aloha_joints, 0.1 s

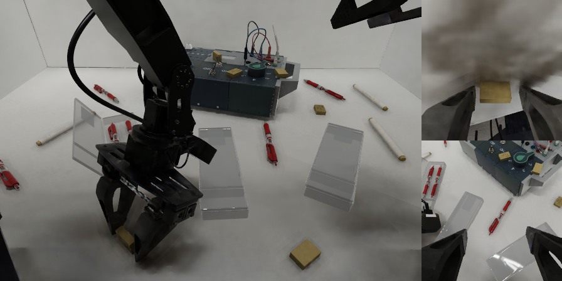R joints 30 -53 63 3 33 2, 212 -163 255, 60 41 -69, 49 -87 -9, 68. L joints -56 21 45 -6 48 -10, 86 117 24, -31 28 -91, -67 -74 0, 48. Camera -104 13 312, 81 0 -59, -1 -100 0
[-0.986, 0.371, 0.784, -0.111, 0.842, -0.172, 0.70, 0.524, -0.933, 1.107, 0.046, 0.584, 0.034, 1.00]

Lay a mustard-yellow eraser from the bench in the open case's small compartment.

[-0.975, 0.372, 0.785, -0.111, 0.838, -0.173, 0.71, 0.524, -0.933, 1.107, 0.046, 0.584, 0.034, 1.00]
